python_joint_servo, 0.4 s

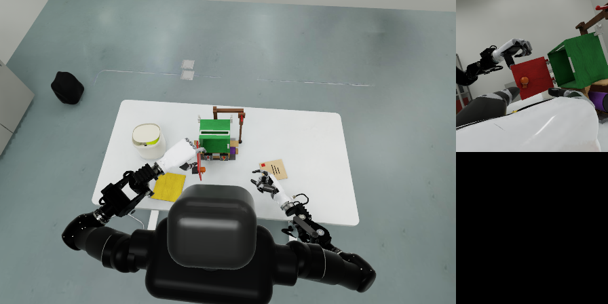R joints -2 -41 46 106 -41 -6 17, 340 -128 93, 29 89 35, 93 -18 -31, 38, tips -25 132 202, -32 185 214, -39 127 163, -60 130 156, -82 134 150. L joints -15 39 -63 -114 128 -5 -5, 378 88 168, 16 -63 -76, 58 -56 59, 55, tips 28 106 189, 28 193 198, 37 127 148, 58 132 141, 79 136 135. Camera -81 -48 1099, 47 2 -88, 4 -100 -1
right.servo_j([-0.033, -0.712, 0.802, 1.842, -0.709, -0.103, 0.294])
right.gripper.move(0.038)
right.move_thumb(-0.025, 0.132, 0.202)
right.move_index(-0.032, 0.185, 0.214)
right.move_middle(-0.039, 0.127, 0.163)
right.move_ring(-0.060, 0.130, 0.156)
right.move_little(-0.082, 0.134, 0.150)
left.servo_j([-0.259, 0.679, -1.093, -1.985, 2.237, -0.083, -0.088])
left.gripper.move(0.055)
left.move_thumb(0.028, 0.106, 0.189)
left.move_index(0.028, 0.193, 0.198)
left.move_middle(0.037, 0.127, 0.148)
left.move_ring(0.058, 0.132, 0.141)
left.move_little(0.079, 0.136, 0.135)

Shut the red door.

right.gripper.move(0.043)
right.move_thumb(-0.025, 0.133, 0.202)
right.move_index(-0.032, 0.184, 0.214)
left.servo_j([-0.327, 0.599, -1.042, -1.981, 2.273, -0.131, -0.032])
left.gripper.move(0.059)
